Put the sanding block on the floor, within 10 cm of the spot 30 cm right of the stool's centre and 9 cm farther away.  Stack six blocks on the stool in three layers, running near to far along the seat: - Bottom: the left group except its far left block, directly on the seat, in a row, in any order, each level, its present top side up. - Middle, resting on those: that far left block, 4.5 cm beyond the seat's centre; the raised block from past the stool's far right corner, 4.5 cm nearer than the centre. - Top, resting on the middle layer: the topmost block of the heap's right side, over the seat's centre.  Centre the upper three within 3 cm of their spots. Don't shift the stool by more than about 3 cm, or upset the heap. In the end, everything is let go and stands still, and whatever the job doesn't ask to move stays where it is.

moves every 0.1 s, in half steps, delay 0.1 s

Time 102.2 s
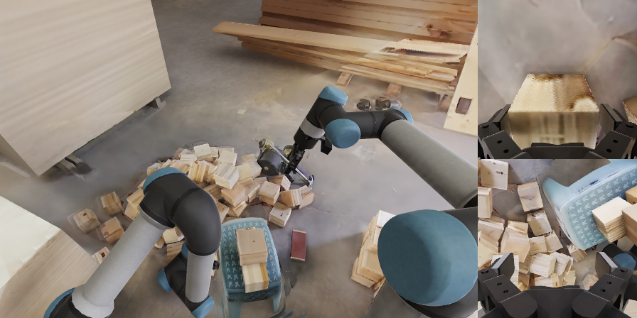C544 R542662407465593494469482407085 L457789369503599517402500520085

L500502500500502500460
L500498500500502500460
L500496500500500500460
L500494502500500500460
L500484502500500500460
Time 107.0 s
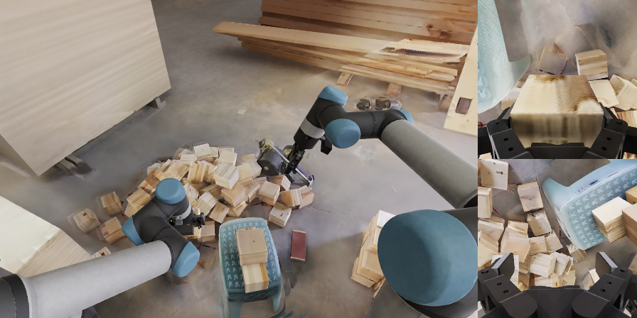C544 R542662407465593494469482407085 L456706375499599517400500495071

L748512537502484500490
L712518515502488500490
L643516502500490500490
L568508498
L518502500
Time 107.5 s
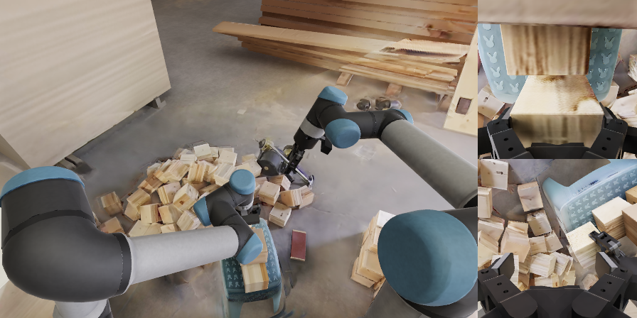C544 R542662407465593494469482407085 L501708381498599517401500485071

hold
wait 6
L501508494
L503514488
L502518482
L502520482
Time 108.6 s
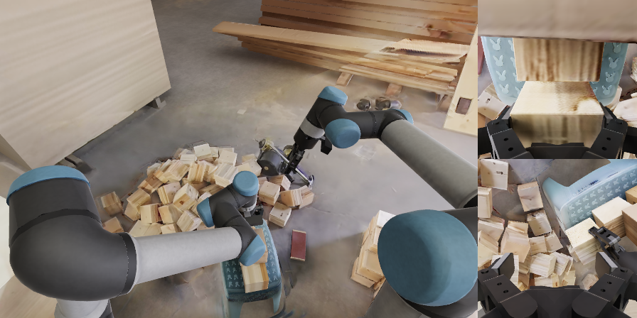C544 R542662407465593494469482407085 L503709380498599517401500484071

L499524485
L500526490
L497522495
L498516498
L497508497500500502514
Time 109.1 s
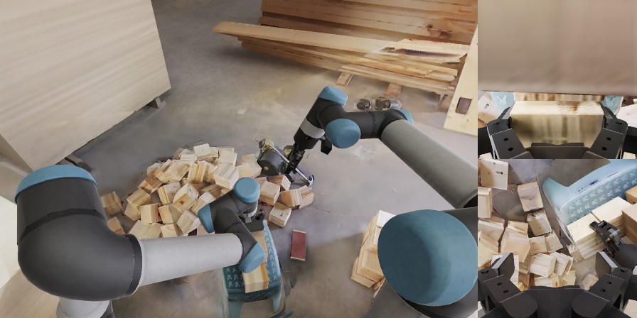C544 R542662407465593494469482407085 L503714378498599517401500484071

L497506497500500502514
L497502497500500500514
L498502500500500500510
hold
hold
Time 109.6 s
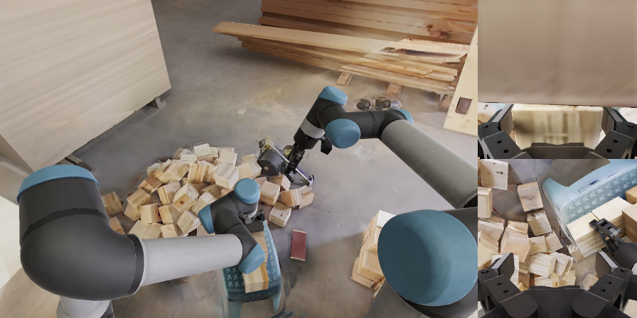C544 R542662407465593494469482407085 L503714378497599517401500484085

hold
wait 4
L500488500
L500476500
L500472500
L502470500
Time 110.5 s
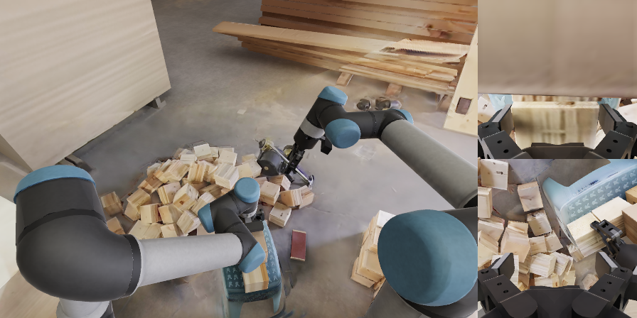C544 R542662407465593494469482407085 L502713378497599517401499484085

L502466502
L503468503
L503468503
L504466501
L502466500
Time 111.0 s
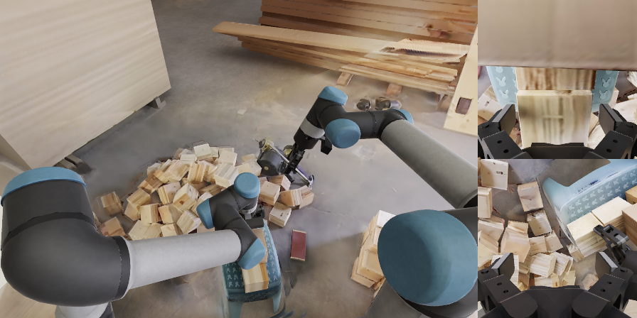C544 R542662407465593494469482407085 L502707378496599516401499484085

L502478502
L503490503
L503494503
L504494501
L504494501
L502496500
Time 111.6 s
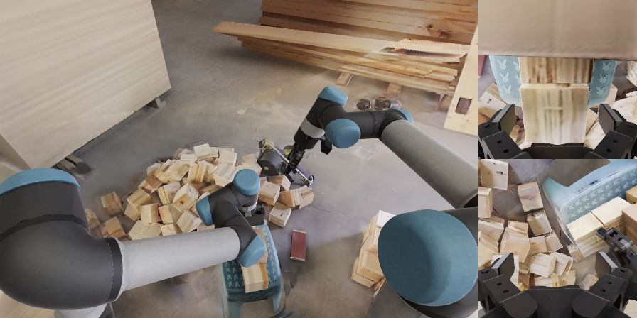C544 R542662407465593494469482407085 L502704378497599517401499484085

hold
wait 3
L489500502500504500500
L459500508500516500500
L419500513498528502500
L388500515495538503500
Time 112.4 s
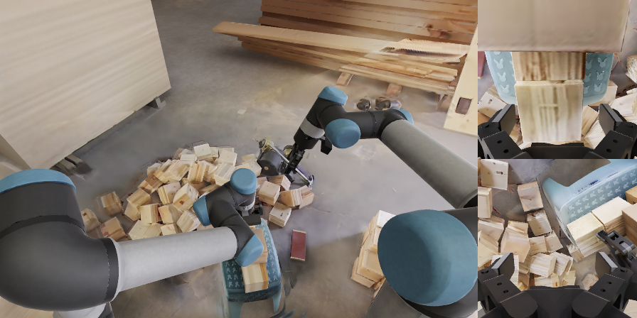C544 R542662407465593494469482407085 L499704379498599517401500490085

L379500511495540503500
L392502505495538503500
L424502502498526502500
L463504500498512502500
L486504499
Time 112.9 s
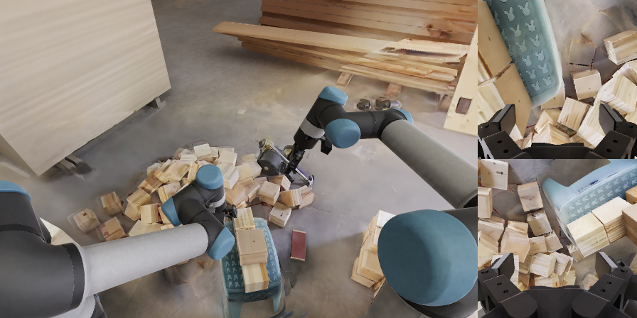C544 R542662407465593494469482407085 L478703381500599514401498516085

L496504499
L496504499
L496504499
L496504499
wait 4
L498504502
L495510505500504502500
L490522510500510502500
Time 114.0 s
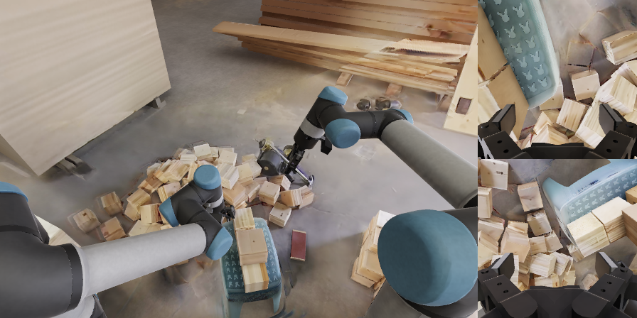C544 R542662407465593494469482407085 L476704381500599514401498517085

L482534517499514504500
L475544521497518503500
L468554526497522505500
L461564528497528505500
L455572529497532505500
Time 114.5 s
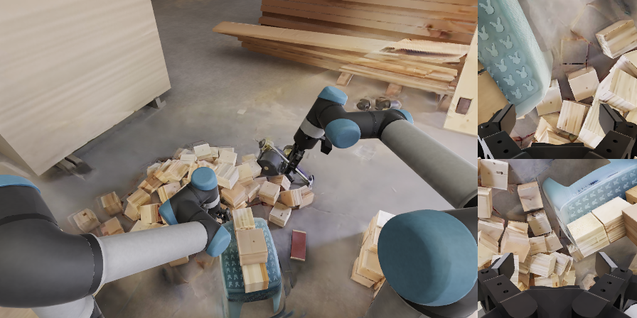C544 R542662407465593494469482407085 L472712385499599513405495530085

L447578529495534505500
L441584528495536505500
L435590525493536505500
L430592522493538505500
L425596516493540505500
